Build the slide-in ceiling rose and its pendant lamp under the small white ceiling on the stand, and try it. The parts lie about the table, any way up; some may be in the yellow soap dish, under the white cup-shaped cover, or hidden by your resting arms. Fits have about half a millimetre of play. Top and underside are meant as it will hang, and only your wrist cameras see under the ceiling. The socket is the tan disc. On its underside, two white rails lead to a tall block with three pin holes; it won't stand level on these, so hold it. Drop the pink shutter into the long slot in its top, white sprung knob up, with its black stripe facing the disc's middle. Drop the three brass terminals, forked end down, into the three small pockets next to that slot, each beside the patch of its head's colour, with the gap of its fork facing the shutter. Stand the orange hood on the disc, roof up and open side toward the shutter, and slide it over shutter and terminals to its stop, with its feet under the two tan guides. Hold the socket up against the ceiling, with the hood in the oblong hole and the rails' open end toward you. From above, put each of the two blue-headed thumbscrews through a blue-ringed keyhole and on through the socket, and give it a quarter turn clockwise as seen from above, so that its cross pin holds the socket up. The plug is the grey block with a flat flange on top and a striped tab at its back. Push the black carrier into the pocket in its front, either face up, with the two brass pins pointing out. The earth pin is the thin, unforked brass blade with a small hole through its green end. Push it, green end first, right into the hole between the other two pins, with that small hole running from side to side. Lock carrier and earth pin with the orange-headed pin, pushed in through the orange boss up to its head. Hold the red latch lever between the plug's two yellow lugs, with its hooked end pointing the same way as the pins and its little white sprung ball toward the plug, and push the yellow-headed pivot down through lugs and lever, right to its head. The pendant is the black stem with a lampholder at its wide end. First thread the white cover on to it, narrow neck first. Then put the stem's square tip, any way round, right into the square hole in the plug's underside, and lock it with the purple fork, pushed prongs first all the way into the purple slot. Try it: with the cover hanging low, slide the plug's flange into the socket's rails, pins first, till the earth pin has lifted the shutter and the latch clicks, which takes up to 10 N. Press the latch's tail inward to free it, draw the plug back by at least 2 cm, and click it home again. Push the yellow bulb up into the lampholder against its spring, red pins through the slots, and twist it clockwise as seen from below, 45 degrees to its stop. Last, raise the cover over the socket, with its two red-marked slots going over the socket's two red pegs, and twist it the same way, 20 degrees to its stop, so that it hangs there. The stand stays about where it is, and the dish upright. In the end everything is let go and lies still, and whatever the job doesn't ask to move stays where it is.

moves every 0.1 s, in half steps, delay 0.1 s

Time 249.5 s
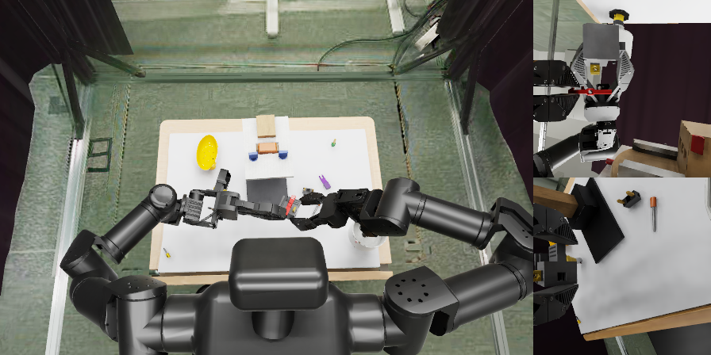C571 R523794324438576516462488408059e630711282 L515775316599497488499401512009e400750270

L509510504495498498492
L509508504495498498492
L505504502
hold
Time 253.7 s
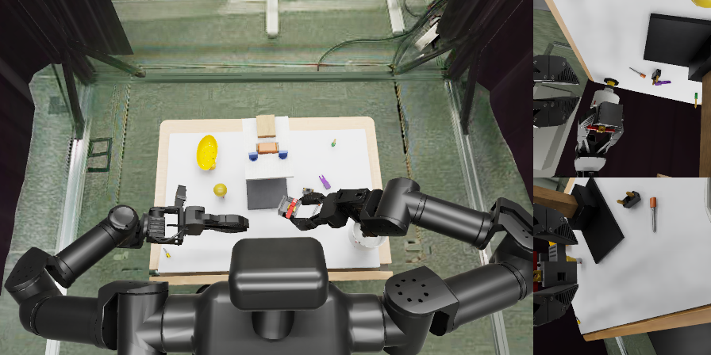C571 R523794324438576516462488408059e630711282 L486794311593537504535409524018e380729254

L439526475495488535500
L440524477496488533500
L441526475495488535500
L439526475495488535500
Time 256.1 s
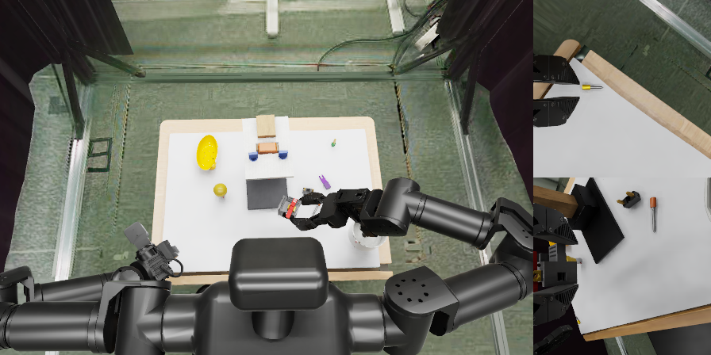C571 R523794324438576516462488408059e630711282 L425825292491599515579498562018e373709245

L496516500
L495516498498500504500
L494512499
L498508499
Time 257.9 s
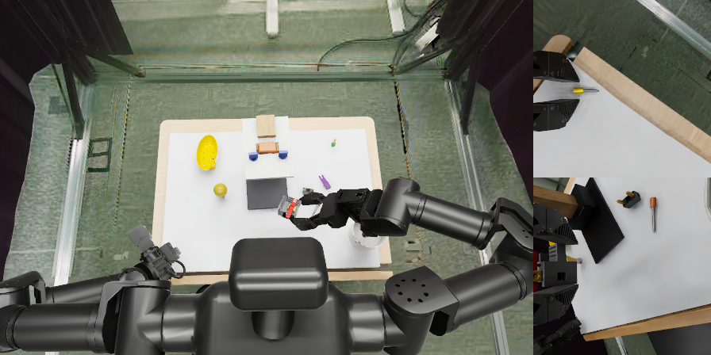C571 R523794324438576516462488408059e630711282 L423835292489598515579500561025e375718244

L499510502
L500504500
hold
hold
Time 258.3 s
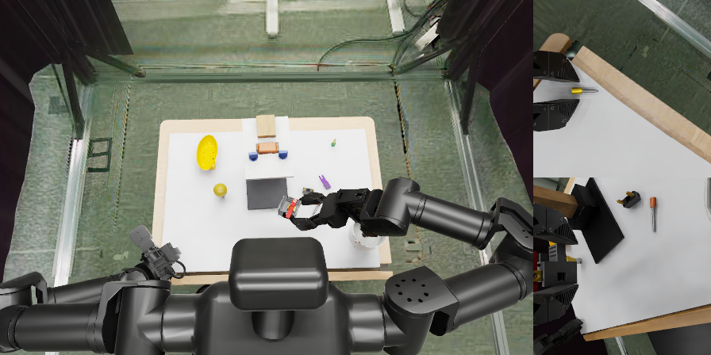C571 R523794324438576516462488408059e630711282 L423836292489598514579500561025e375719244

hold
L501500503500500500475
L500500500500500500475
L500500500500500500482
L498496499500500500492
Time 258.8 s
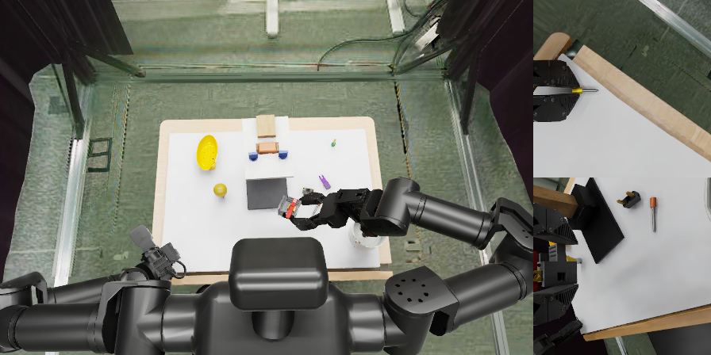C571 R523794324438576516462488408059e630711282 L424836292489598515579500561009e375719244

L496496500500500500491
L498496499500500500491
L494498499
L496498500
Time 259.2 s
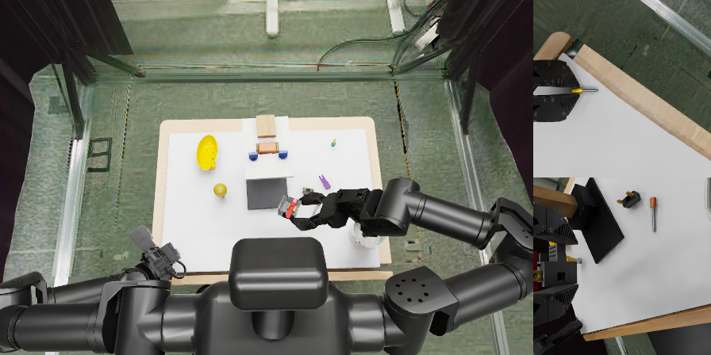C571 R523794324438576516462488408059e630711282 L424836292490598515579499561009e375719244

L496498500
L496498500
L494498499
L494498499
L496500500
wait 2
R498502499501486498490 L502474501
R497504501500472496490 L504448502499504502491
R499504506500470496490 L526442514498514504491
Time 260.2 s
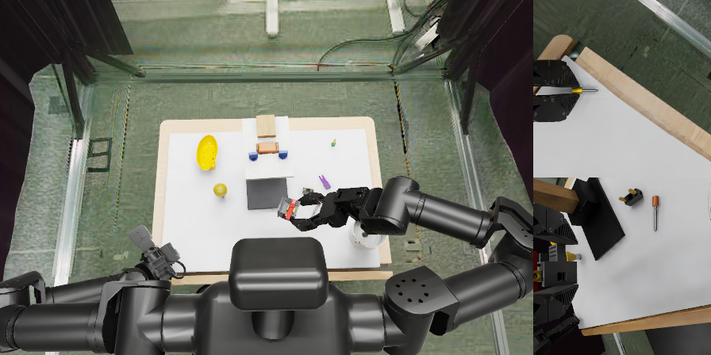C571 R522795324437577511468488406059e629711283 L424833292489598514580500561009e374718244

R498502505501474498490 L548450524498524505491
R498504504501478498490 L557458530498524504491
R498504504499478497490 L557460530500524504491
R498502504501476498490 L558458533500528504491
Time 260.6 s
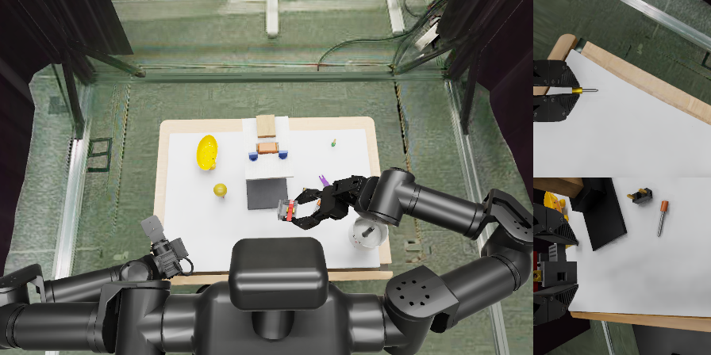C571 R522795324437578499487488402059e627712288 L432824294487598512588506548009e375718246

R498502504500478500490 L556462532499526502491
R499504502500478500490 L552458535499524502491
R498504504500476500490 L553454533498526504491
R498504504499478502490 L552454535501526503491
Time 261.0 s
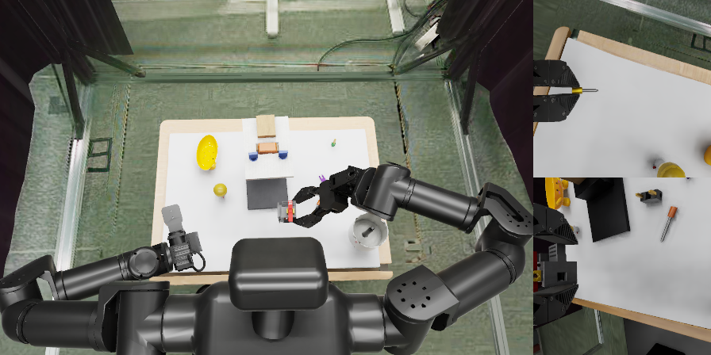C571 R522795324438578488504488401059e624713291 L442816299486598512595510530009e377725250

R498504504499478502490 L550454534502526501491
R501506503499478502490 L551450532499526502491
R498504504499478502490 L549450533501524503491
R501504503499478502490 L549450533502526501491
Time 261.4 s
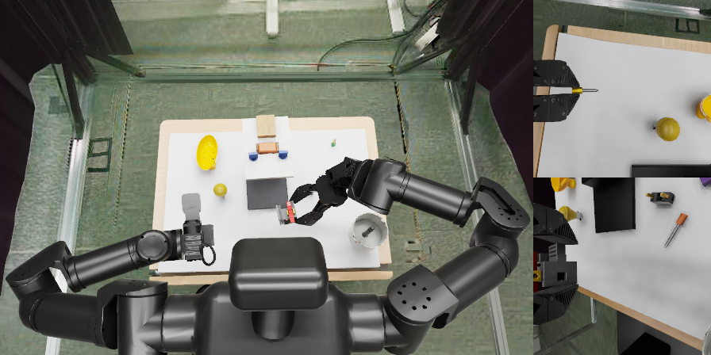C571 R521796324440577477521487403059e622714294 L452807304486598513599512512009e381730259

R498504504500476504490 L545448531501530503491
R498506504500478504490 L543450531501528503491
R498506504498478504490 L541450530501528503491
R499504502498476505490 L544448529500530500491
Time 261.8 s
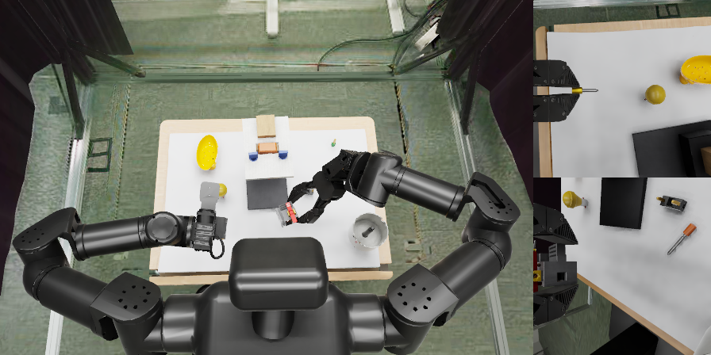C571 R521796324442575466538488408059e618715298 L461798309489598514599513493009e384723276

R500504504499480506490 L540454527500526500491
R500506504499478506490 L543456526501526498491
R499506502497474507490 L549452522501532498491
R499508502498480505490 L539460520502526496491e522452547
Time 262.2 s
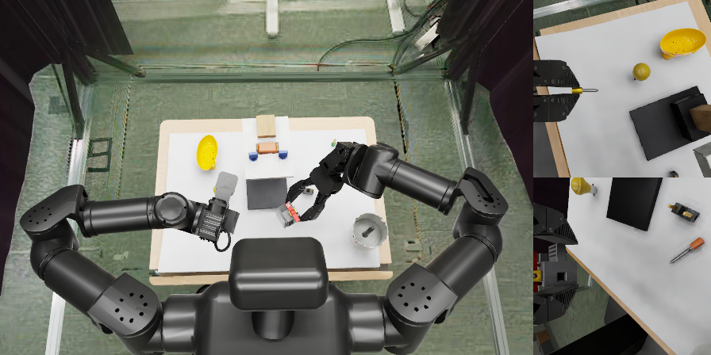C571 R521796324446571456554489416059e614717301 L470789312492599514595512472009e389717288

R501508503499494502490 L544462520501526494491e523444546
R501506498 L551462514498534495491
R501504498 L536472512502522496491
L538480508501522492491
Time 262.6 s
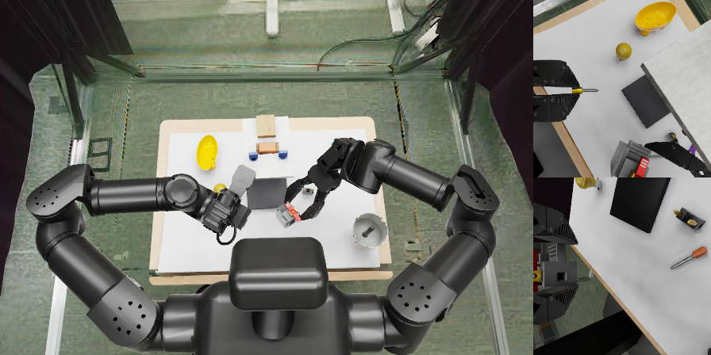C571 R520796325447570452559490420059e612718303 L479782315499599514588508454009e395709297

L553480500499532488491e525458531
L565484497499536484491e531460534
L561496492500534485491
L555510481499530484491
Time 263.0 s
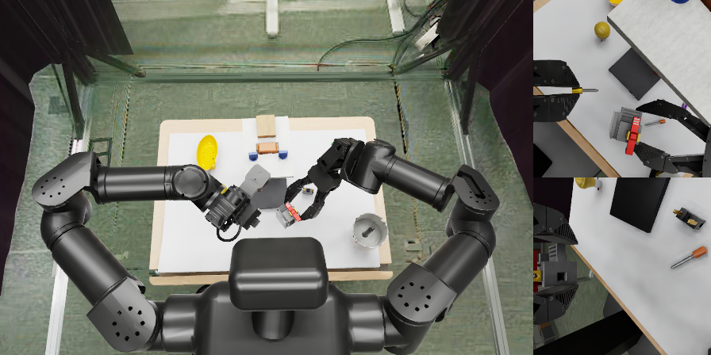C571 R520796324447570452559490420059e612718303 L490779314512599512576499435009e399704302

L548514480499524484491
L540516481499518487491
L526510486500512491491
L522506495498508495491
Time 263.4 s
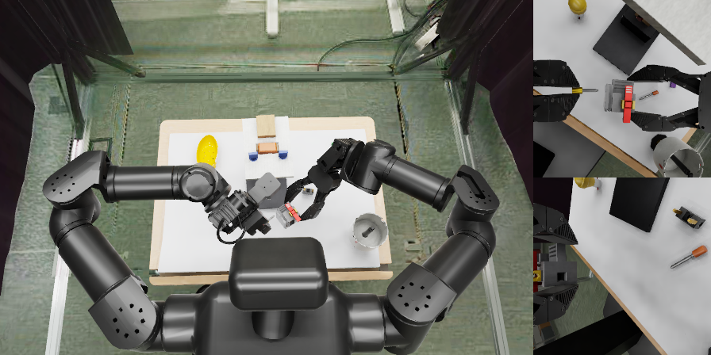C571 R520797324447570452559490420059e612719303 L499782311523597509565492424009e402707304

L523504502500506496491
L522504505
L519504502499504497491
L519502502
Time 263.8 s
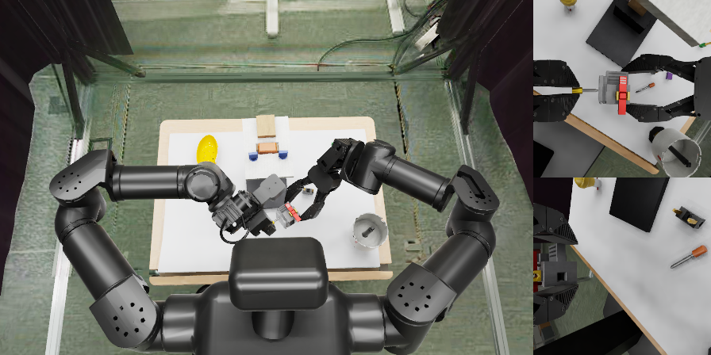C571 R520797324447570452559490420059e612719303 L503784311526596508562490422009e404709305

L516502503501504498491
L516502503
L514502502499502497491
L511500500
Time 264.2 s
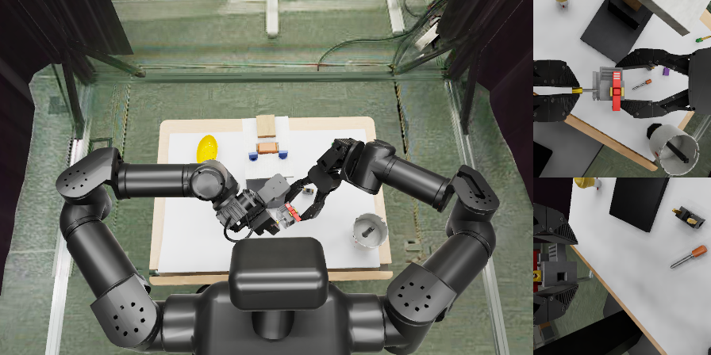C571 R521797324447570452559490420059e612719303 L506784311527596507560489421009e407709306

L504500502
hold
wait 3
L505500502
L510500507501502498491
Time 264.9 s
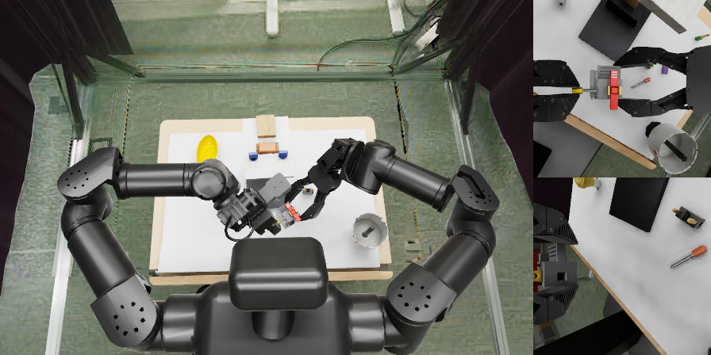C571 R521797324447570452559490420059e612719303 L507785312527596507560489421009e407710307

L512500508
L509502509
L510502507
L508500506
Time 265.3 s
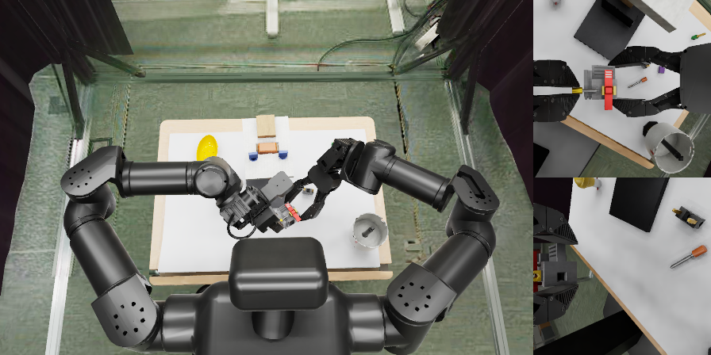C571 R521797324447570452559490420059e612719303 L509785313528596507559488420009e409710307

L509498504
L508498506
L510498507
L510498507
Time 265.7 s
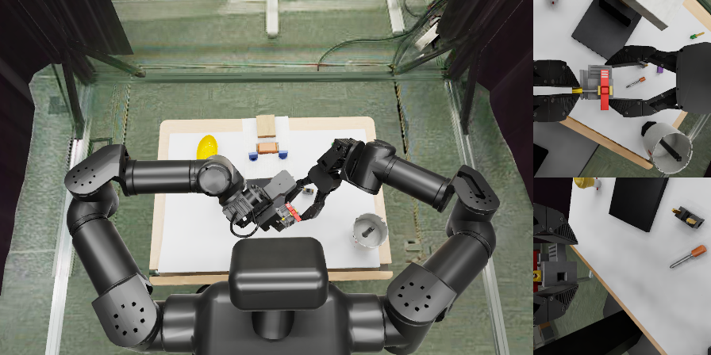C571 R521797324447570452558490419059e612718303 L510785314528596507559488420009e410710308

L513498510
L515496511503502499491
L511494509
L511494509
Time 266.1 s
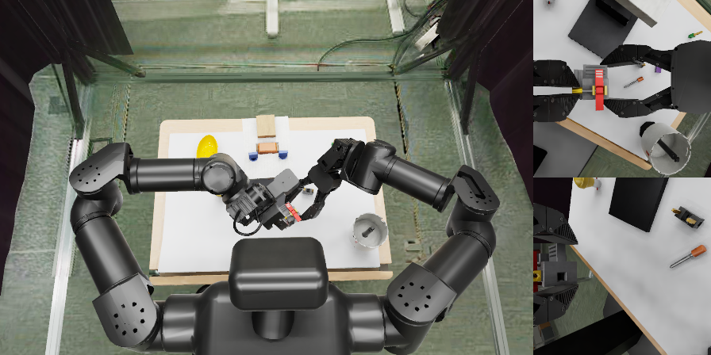C571 R521797324447570452558490419059e612718303 L512786315528596507558489419009e412710310

L515494511
L513494510
L512494512
L514494513
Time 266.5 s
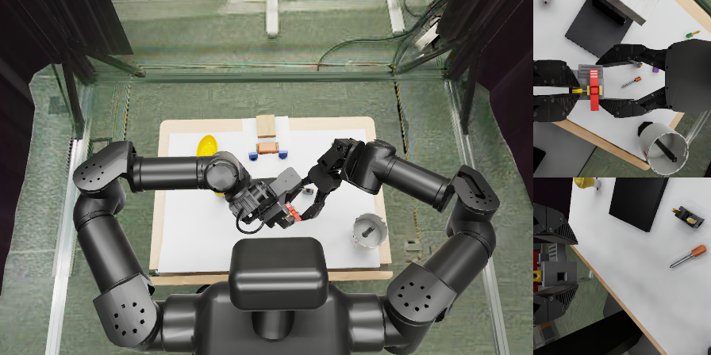C571 R521797324447570452558490419059e612718303 L513786316528596507558489419009e414710310

L510494511
L507492508
L506492507
L506492507
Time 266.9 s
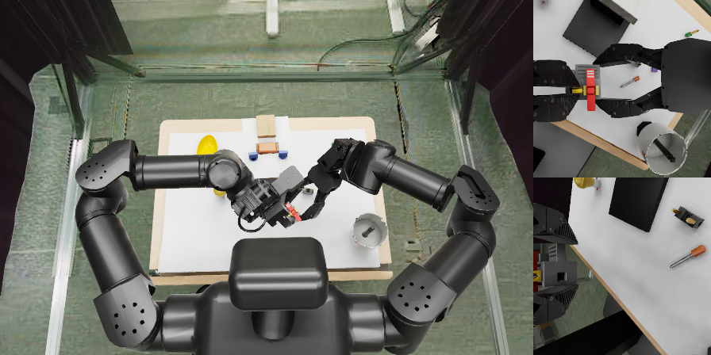C571 R521797324447570452558490419059e612718303 L514786317528596506558489419009e415710311

L500500500500500500491
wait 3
L504498506
L507498510
L509498515503500499491
L510496518
R497498497 L509496515
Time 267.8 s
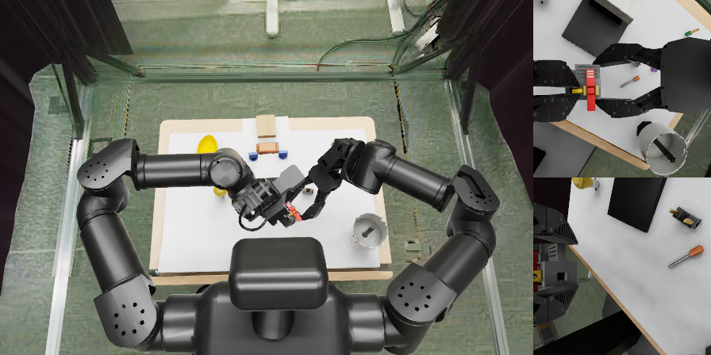C571 R521797325447571453558490419059e612718303 L514786318527596506557488419009e416709311

R495496496 L508494512
R497496497 L504494511
R497496497 L504494511
R497496497 L504494511
R495496496 L504494511
R495496496 L504494511
R497496497 L504494511
R497496497 L501496507503500497514
R497496497 L498498504503500497510
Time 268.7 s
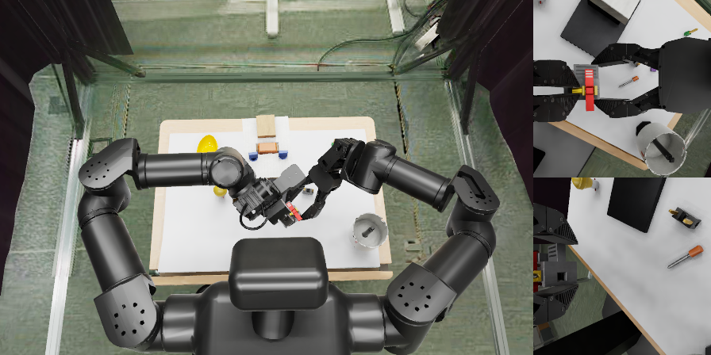C571 R521797325447571453558490419059e612718303 L515786318528596506557489418010e416709311

R495496496 L481482494502496496508
L461470480499496497500
L461478489493488486500
L470492504488480477500
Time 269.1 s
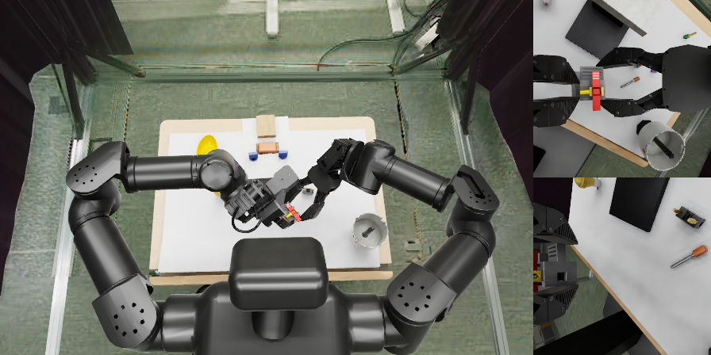C571 R520797324447570452559490420059e612719303 L511782316531595506558486420018e410709308

L474506508483476475500
L479508508483476475500
L480510511480476476500
L481510509480478476500
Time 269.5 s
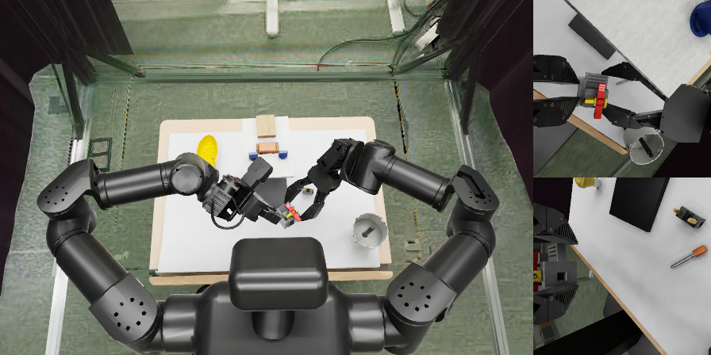C571 R520797324447570452559490420059e612719303 L507783318547588502565466432018e397714297

R491504496498500514490 L479512512479478477500
R483506490496502529490 L477512512478480477500
R482512487491504533490 L478512514478480477500
R482512487491504535490 L476514515477480478500
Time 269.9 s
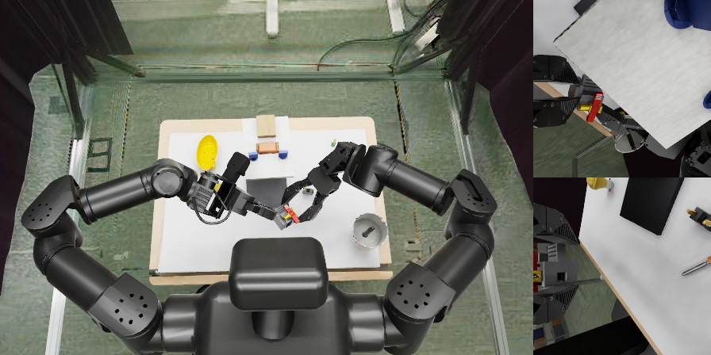C571 R517797323438561451560496420059e612722301 L505784319563578497565445448018e389717288

R476514489492504538490 L476514513474480479500
R477514487492504536490 L476512513474480479500
R488512492495502520490 L479512512472482479500
R497508497498502505490 L477514512472484479500
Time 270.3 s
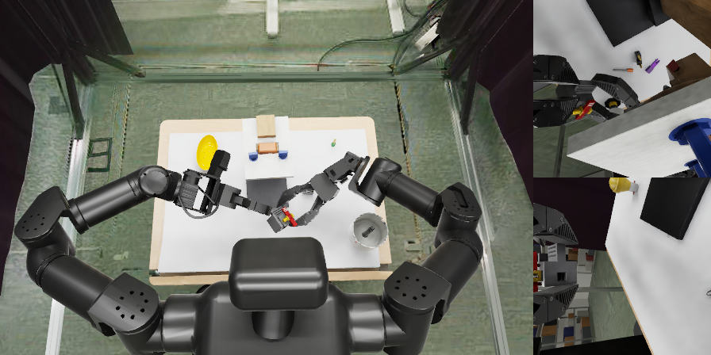C571 R513799320424542449558507419059e609730298 L502785322575565493560427468018e386719283

L475516511472486480500
L475518511470486480500
L477516512469488481500e508526497
L481516509469490481500
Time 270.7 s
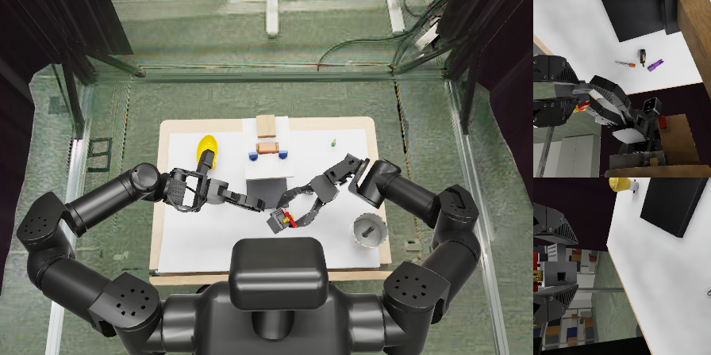C571 R513799320424540450557507418059e608732298 L498787324585551489550414489018e386722281

L485510513470490480500
L483514512469490481500
L498516505479494488500
L509516500489498495500
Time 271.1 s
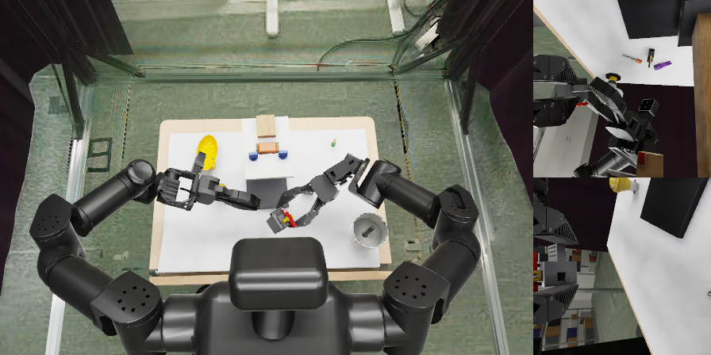C571 R513799320423540450557507418059e608732298 L495788326592536485537408510018e389726283

L518508495495500498500
L516508494
L514510493496500498500
L514508493
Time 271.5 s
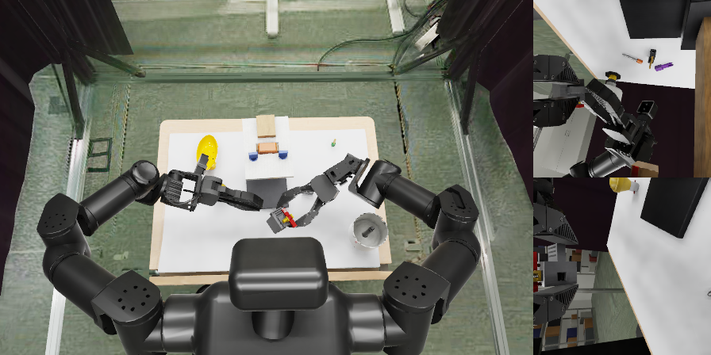C571 R513799320423540450557507418059e608732298 L498790326593533485535407514018e391728284

L513508495496500498500
L508504497
L502502496
hold
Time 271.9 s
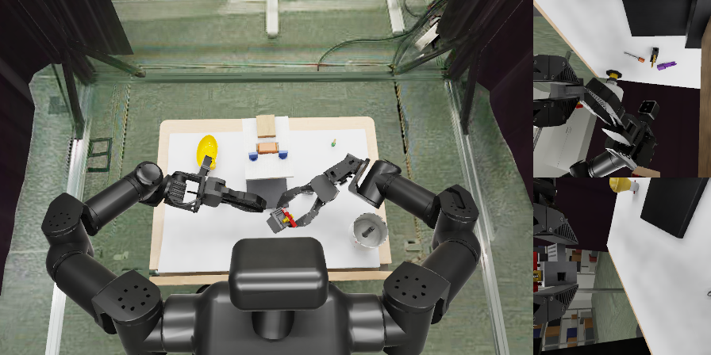C571 R513799320423540450557507418059e608732298 L500791325593532484534407515018e393729285

hold
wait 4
L511506496497500501516
L523510493497500501516
L531512490497500501512
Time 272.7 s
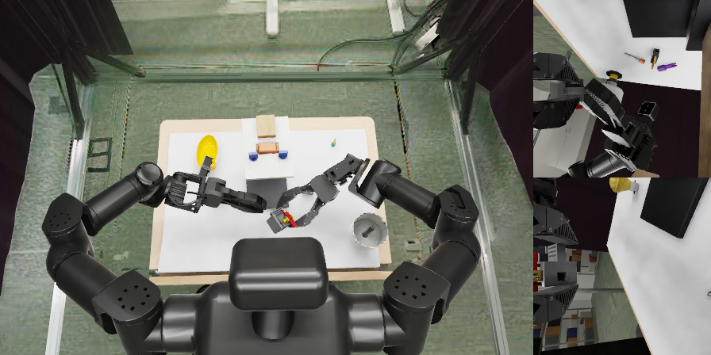C571 R513799320423540450557507418059e608732298 L501791325593533484535408516025e393730285

L531510490497500501505
L520504494
L518504495
L520506496
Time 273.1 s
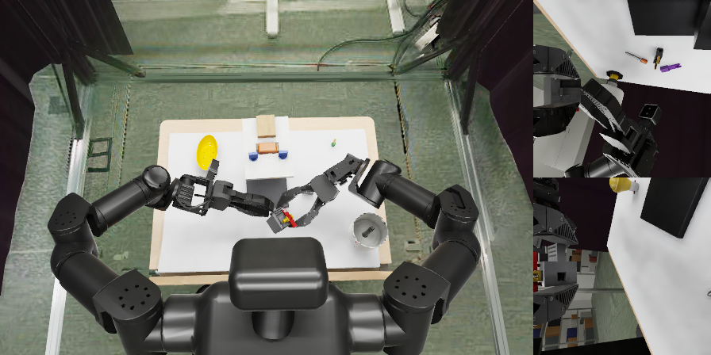C571 R513799320423540450557507418059e608732298 L505793324593533484536408517033e394732286

L520506494
L512502497
L512502497
L514502498
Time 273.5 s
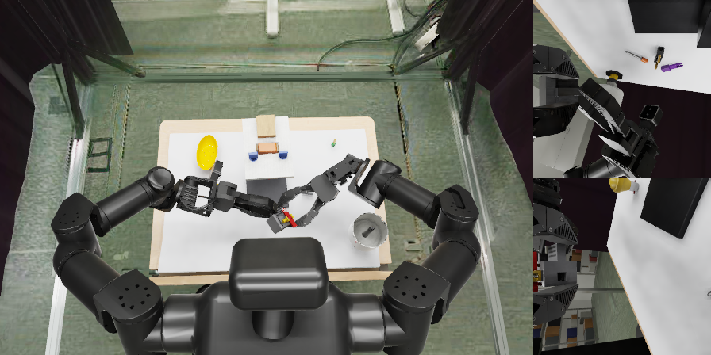C571 R513799320423540450557507418059e608732298 L508794323593533484536408517033e396733286

L518504495
L517504497
L512502497
L507500499
